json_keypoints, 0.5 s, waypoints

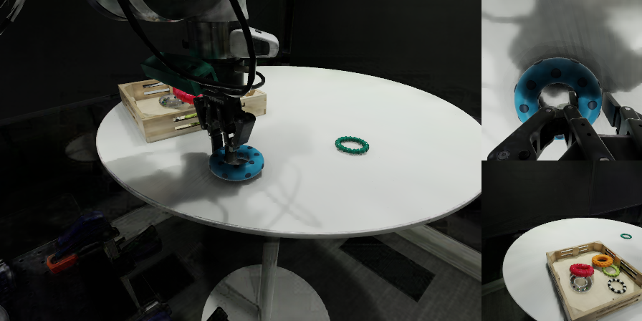R 432 34 19, 0 0 -100, 0 100 0, 36. Camera 166 -323 274, 55 65 -53, 75 -66 -2
{"arm": {"points": [431.6, 33.6, 138.8, 431.6, 5.5, 18.8, 431.7, 61.6, 18.8]}}

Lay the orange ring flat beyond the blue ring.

{"arm": {"points": [437.2, 41.7, 176.4, 437.1, 9.1, 56.4, 437.1, 74.1, 56.3]}}
